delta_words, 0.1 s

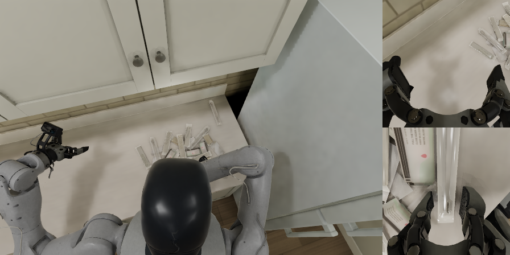R 54 1106 269, 21 95 22, 68 2 -73, 43. L -478 811 354, 32 58 75, 92 -2 -39, 121. Camera 1120, 2 88 47, 100 -2 0

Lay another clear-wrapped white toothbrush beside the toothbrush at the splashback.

R right 0 close 4
